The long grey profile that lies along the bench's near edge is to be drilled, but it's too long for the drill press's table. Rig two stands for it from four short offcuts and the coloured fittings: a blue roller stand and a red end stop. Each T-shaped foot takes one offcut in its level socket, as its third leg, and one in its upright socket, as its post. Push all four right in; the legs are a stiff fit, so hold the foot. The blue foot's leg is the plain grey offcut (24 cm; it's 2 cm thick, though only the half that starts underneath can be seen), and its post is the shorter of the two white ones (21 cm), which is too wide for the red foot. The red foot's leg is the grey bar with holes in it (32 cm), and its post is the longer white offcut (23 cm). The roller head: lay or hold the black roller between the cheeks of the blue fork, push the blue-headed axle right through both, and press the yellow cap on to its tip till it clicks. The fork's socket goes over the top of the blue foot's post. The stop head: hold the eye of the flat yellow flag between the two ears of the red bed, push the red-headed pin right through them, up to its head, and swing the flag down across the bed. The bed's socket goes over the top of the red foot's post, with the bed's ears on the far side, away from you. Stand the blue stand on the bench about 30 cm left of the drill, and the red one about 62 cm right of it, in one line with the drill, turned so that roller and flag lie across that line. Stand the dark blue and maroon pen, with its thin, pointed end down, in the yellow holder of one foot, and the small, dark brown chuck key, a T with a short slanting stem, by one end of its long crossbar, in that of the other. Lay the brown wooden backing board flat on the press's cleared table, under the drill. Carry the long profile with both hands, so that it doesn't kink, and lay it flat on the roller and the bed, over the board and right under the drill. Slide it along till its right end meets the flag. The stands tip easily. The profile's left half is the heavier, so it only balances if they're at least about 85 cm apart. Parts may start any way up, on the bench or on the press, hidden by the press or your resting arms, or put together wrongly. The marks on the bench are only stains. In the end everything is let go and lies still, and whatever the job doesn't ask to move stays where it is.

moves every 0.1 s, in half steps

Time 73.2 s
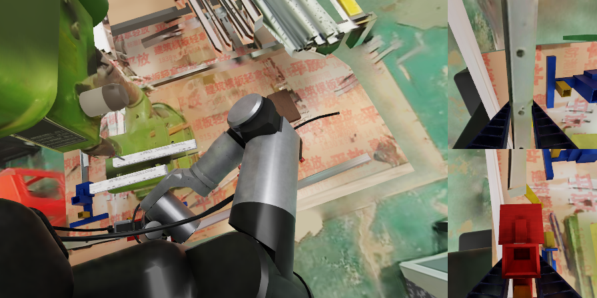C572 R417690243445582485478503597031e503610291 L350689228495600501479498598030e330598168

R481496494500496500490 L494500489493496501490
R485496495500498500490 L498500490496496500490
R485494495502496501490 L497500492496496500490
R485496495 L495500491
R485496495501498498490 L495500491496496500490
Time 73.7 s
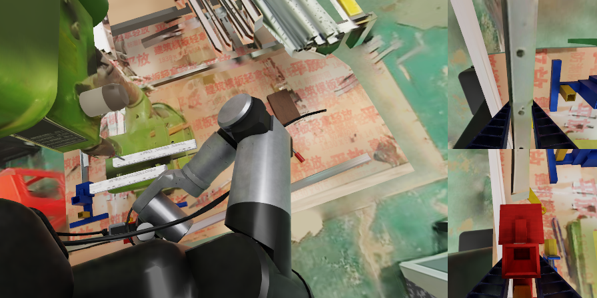C572 R415691241447583484475503597031e499610291 L350689226495600497476502597030e330598169

R486496496 L497500492496496500490
R487494499 L497500497
R494496499 L499502497
R496496500
R496494500
R496494500
R495494498
R495494498
R495494498
R489486495497500512490 L500490500
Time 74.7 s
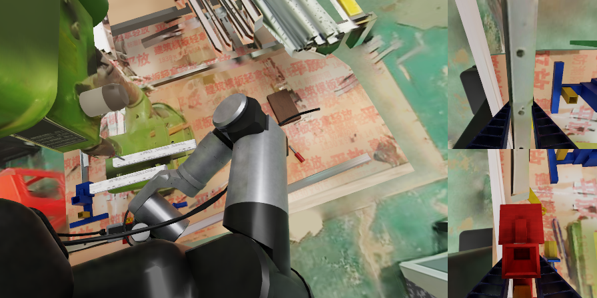C572 R413690241446583484475502597031e497610291 L349689225495600495474503597030e330598169

R484476493495500522490 L500480500
R490482493495500515490 L499484502
R496492494 L500494500
R495494496
R495494496
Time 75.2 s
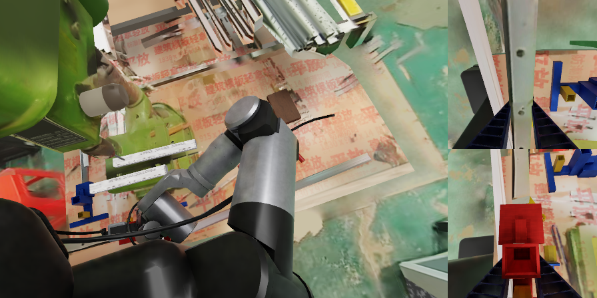C572 R412688241440578483475503597031e502612290 L349686225495600495474503597030e329596169

R495492498
R495494498
R495494498
R496496498
R496496498
R494496499
R492496499
R488496497
R484496497
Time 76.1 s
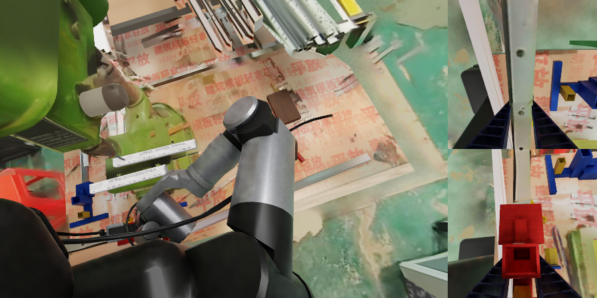C572 R411688240440578482475503597031e501612290 L349686225494600495474503597030e329596169

R484496497
R483494499
R484494497
R483494499
R484496497
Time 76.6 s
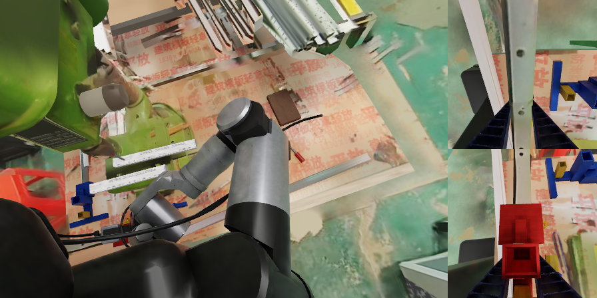C572 R408688239440578482475503597031e498612290 L349686225494600495474503597030e329596169

R481496498
R484494497
R486494498
R482494496
R482494496
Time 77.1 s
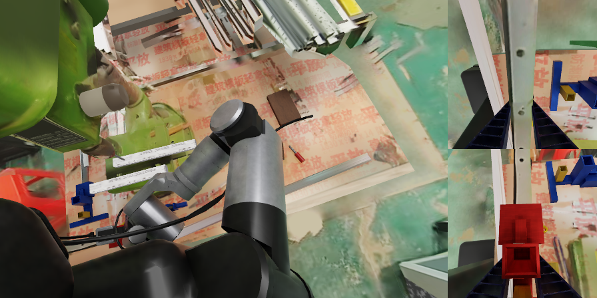C572 R405688238440578482475503597031e494613290 L349686225494600495474503597031e329596169

R483494499
R483494499
R483494499
R482494496
R479492497
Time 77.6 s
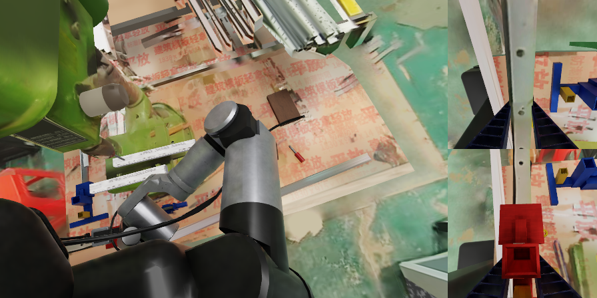C572 R403688238441578482475503597031e492613289 L349686225494600495475503597030e329596169

R479492497 L504500500
R478490495 L505500502
R478490495 L504500502
R480490495 L504500502
R479490497 L504500502
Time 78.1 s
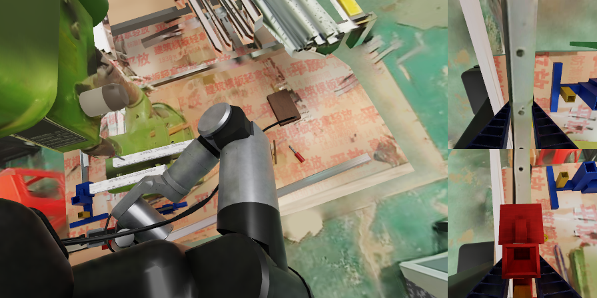C572 R399688237441579482475503597031e488614289 L349686224494600495474503597030e329596169

R477490496 L504500502
R477490496 L504500502
R478488495
R476488494
R476488494 L504500502
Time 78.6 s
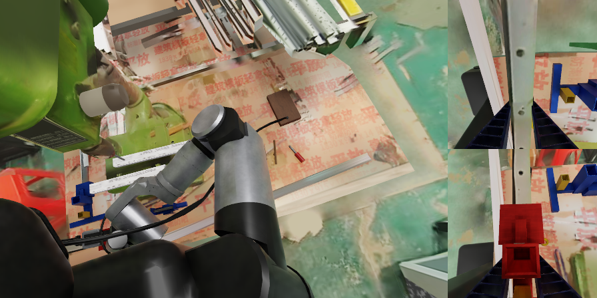C572 R397688237441579483475503597031e485614288 L348686224493600495474503597031e329596169

R480486495 L508500501
R500500500500500500490 L510500502
L510500502
L510500502
R496496498 L508500501
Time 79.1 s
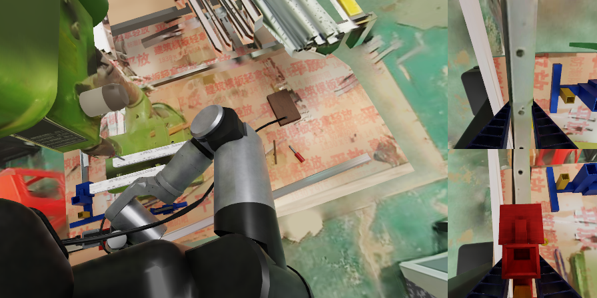C572 R397689237442579483475503597031e485614288 L348686224493600495474503597030e329596169

R496496498 L508500501
R504496500 L508500501
R513498501 L508500501
R508498501 L504500500501500498525
L500500500500500500525
L496500500499500502521
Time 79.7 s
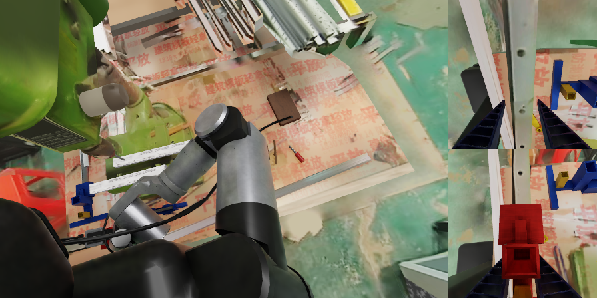C572 R399689237442579483475503597031e487614289 L350686225495600495474503597052e329596169

L496500500
L496500500
L496500500
L496500500
L497484503501500498500
L500468504
R526500510499504502490 L498468505501500498500
